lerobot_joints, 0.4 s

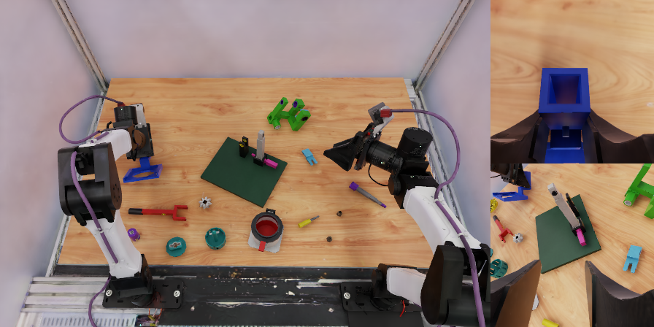R joints -4 68 38 13 -55 9, 321 -184 214, 60 78 -17, 68 -61 -40, 47. L joints 8 109 66 -14 -2 -1, 427 369 30, 54 10 -84, 18 -98 -1, 30. Camera -172 22 954, 52 2 -86, 1 -100 -2
{"right_j1.pos": -4.0, "right_j2.pos": 68.2, "right_j3.pos": 37.6, "right_j4.pos": 13.2, "right_j5.pos": -54.9, "right_j6.pos": 9.4, "right_grip.pos": 53, "left_j1.pos": 8.3, "left_j2.pos": 109.3, "left_j3.pos": 66.3, "left_j4.pos": -13.7, "left_j5.pos": -1.6, "left_j6.pos": -1.2, "left_grip.pos": 34}

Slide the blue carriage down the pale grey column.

{"right_j1.pos": -4.0, "right_j2.pos": 68.2, "right_j3.pos": 37.6, "right_j4.pos": 13.2, "right_j5.pos": -54.9, "right_j6.pos": 9.4, "right_grip.pos": 54, "left_j1.pos": -6.2, "left_j2.pos": 98.3, "left_j3.pos": 67.4, "left_j4.pos": -13.3, "left_j5.pos": -5.6, "left_j6.pos": -9.9, "left_grip.pos": 18}
